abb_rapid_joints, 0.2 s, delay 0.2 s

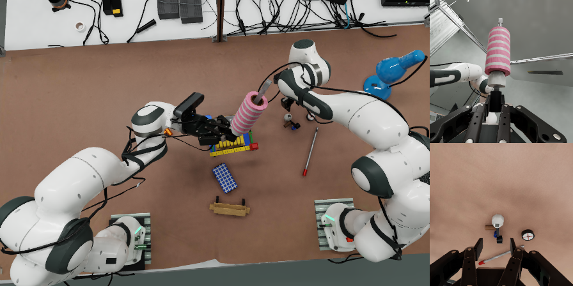R joints 27 36 -7 -89 3 100 -10, 543 -326 117, -39 -16 -91, 47 -88 -5, 56. L joints -7 12 -23 -122 -107 80 100, 353 9 508, -39 -81 44, -67 58 47, 23. Camera 237 72 1203, 14 -1 -99, -7 -100 0
T_ROB_R: MoveAbsJ [27.0,35.6,-7.3,-89.3,3.4,100.2,-9.9], vmax, fine, tool0;
T_ROB_R: g_MoveTo 56.0;
T_ROB_L: MoveAbsJ [-7.3,11.9,-23.1,-122.0,-107.3,79.6,99.8], vmax, fine, tool0;
T_ROB_L: g_MoveTo 22.8;

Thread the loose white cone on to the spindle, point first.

T_ROB_R: MoveAbsJ [27.3,46.9,-8.0,-77.1,4.8,93.3,-2.4], vmax, fine, tool0;
T_ROB_R: g_MoveTo 55.5;
T_ROB_L: g_MoveTo 0.0;
